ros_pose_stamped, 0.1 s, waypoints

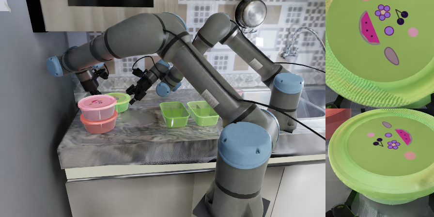R 729 -18 29, 27 77 -57, 94 -34 -1, 82. L 774 112 34, -12 -34 -93, -94 33 0, 83. Camera -108 779 492, 54 -74 -41, -80 -59 0
right_pose: {position: {x: 0.7289, y: -0.0179, z: 0.0292}, orientation: {x: -0.726, y: -0.508, z: -0.376, w: 0.270}}
right_gripper: {position: 0.0816}
left_pose: {position: {x: 0.7744, y: 0.1120, z: 0.0344}, orientation: {x: 0.570, y: -0.801, z: 0.105, w: 0.149}}
left_gripper: {position: 0.0829}

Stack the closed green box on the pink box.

right_pose: {position: {x: 0.7265, y: -0.0168, z: 0.0726}, orientation: {x: -0.725, y: -0.509, z: -0.375, w: 0.271}}
right_gripper: {position: 0.0815}
left_pose: {position: {x: 0.7640, y: 0.1068, z: 0.0777}, orientation: {x: 0.581, y: -0.780, z: 0.136, w: 0.187}}
left_gripper: {position: 0.0833}
